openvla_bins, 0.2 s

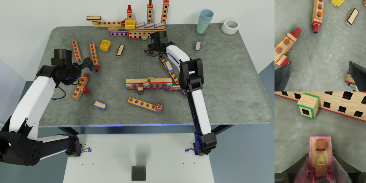R 107 -290 1069, -23 -23 94, 94 -31 15, 31. L -257 -97 784, 13 -15 98, 85 -49 -18, 86. Camera 823, -1 -48 -88

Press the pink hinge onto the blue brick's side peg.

130 127 117 128 126 124 0 128 128 128 128 128 128 249
